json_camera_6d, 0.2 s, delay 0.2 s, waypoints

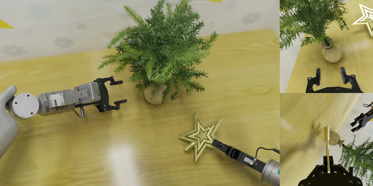R 203 135 841, -70 -34 63, -57 -27 -78, 5. L -59 -2 886, 85 -15 51, 22 97 -9, 46. Camera 893, 0 -42 -91
{"right": {"position": [0.203, 0.135, 0.841], "rotation": [-0.435, 0.900, 0.005, -0.566, -0.269, -0.779], "gripper": 0.005}, "left": {"position": [-0.059, -0.002, 0.886], "rotation": [0.478, -0.186, -0.858, 0.223, 0.971, -0.087], "gripper": 0.046}}

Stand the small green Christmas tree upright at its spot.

{"right": {"position": [0.203, 0.135, 0.841], "rotation": [-0.438, 0.899, 0.000, -0.558, -0.272, -0.784], "gripper": 0.001}, "left": {"position": [-0.034, 0.010, 0.883], "rotation": [0.302, -0.345, -0.889, 0.484, 0.859, -0.169], "gripper": 0.046}}
